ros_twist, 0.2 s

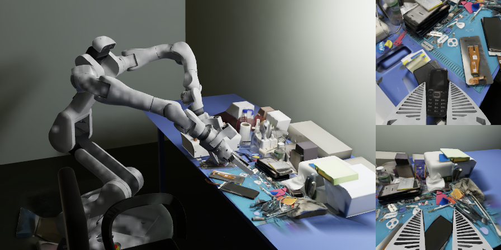R 801 -220 122, 69 33 -65, 44 -90 1, 68. L 612 7 34, 44 -5 -90, -12 -99 0, 50. Camera 1066 -1665 841, -32 88 -34, 94 34 0

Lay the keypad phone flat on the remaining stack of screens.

right_twist: {linear: {x: 0.045, y: 0.128, z: -0.059}, angular: {x: 0.13, y: -0.23, z: -0.02}}
right_gripper: {position: 0.055}
left_twist: {linear: {x: -0.002, y: 0.005, z: -0.004}, angular: {x: 0.00, y: 0.00, z: -0.01}}
left_gripper: {position: 0.062}
